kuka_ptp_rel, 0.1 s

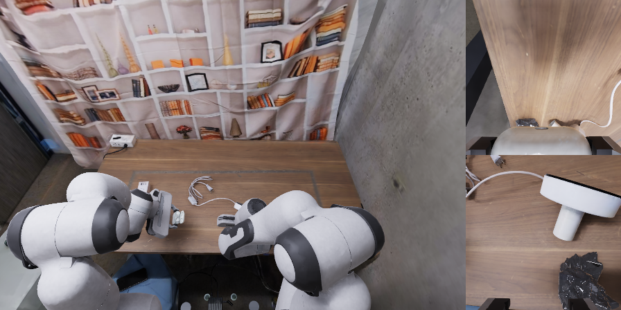R joints 76 -7 -54 -168 11 181 57, 360 -99 152, 23 19 -95, 0 -98 -20, 41. L joints 2 4 1 -151 -67 129 11, 398 177 153, 5 -71 -70, 100 7 0, 60. Camera -130 -68 1141, 67 0 -74, 0 -100 0

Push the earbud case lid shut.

R: PTP_REL {A1 1.93, A2 -2.08, A3 -2.38, A4 0.32, A5 0.41, A6 -0.71, A7 -1.16}
R: GRIP(30.0)
L: PTP_REL {A1 -0.95, A2 -0.25, A3 -0.97, A4 -0.22, A5 -1.41, A6 0.79, A7 -0.40}
L: GRIP(53.9)
